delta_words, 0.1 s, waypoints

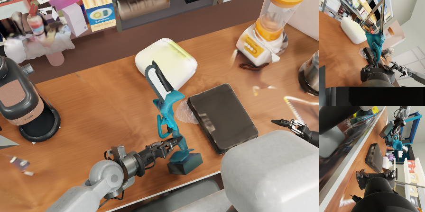R 413 1082 412, -77 45 45, -39 -89 23, 89. L 63 1031 356, 74 37 57, 58 -78 -25, 23. Camera 1172, 0 91 42, 100 0 0

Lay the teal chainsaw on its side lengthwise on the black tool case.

R left 1 tipaway 0 open 1 L right 22 away 12 tipnear 2 cw 2 tipright 3 close 23
